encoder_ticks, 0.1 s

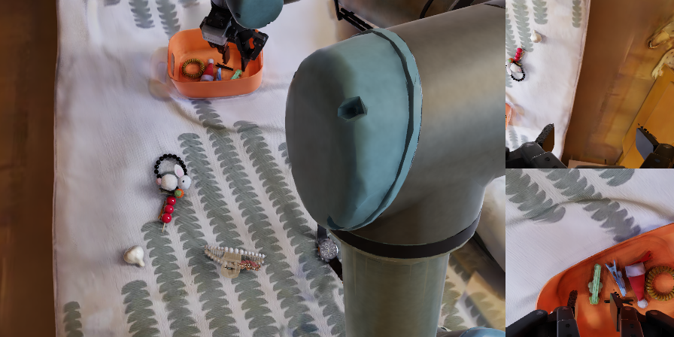R joints 85 -58 84 -116 -91 41, 680 -187 89, -1 0 -100, 70 71 -1, 38. L joints 72 -126 111 -103 -82 -14, 375 321 430, 48 1 -88, 1 100 2, 88. Camera 144 3 760, 39 -17 -91, -39 -92 0
3017,1387,3008,728,1018,2509,38,2873,614,3312,879,1119,1889,88

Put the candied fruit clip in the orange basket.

3037,1343,3029,746,1014,2405,38,2873,614,3312,879,1119,1889,88
